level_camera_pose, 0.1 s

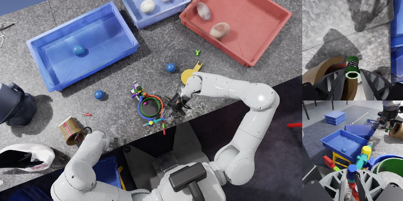R 76 1062 175, -60 53 -61, -73 -4 68, 13. L -382 1168 38, -51 86 0, -1 0 -100, 21. Camera 1257, 0 97 24, 100 0 0
R519766294440553439427496568013 L404792259449586500499500400021

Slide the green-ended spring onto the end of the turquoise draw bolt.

R519765294440553439427496568000 L404790259449586500499500400000
